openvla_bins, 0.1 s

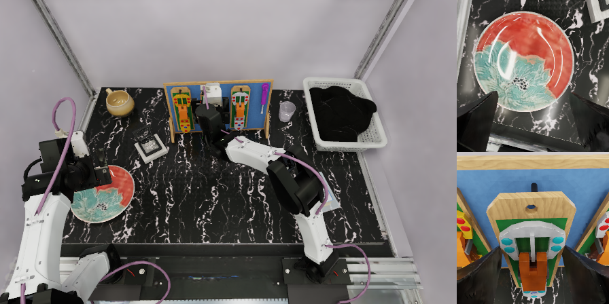R -61 -155 937, -7 -73 68, 100 -6 4, 68. L -406 80 791, -20 -10 98, 96 -22 17, 84. Camera 889, 2 -54 -84

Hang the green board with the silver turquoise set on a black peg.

128 128 128 128 128 128 169 128 128 128 128 128 128 255
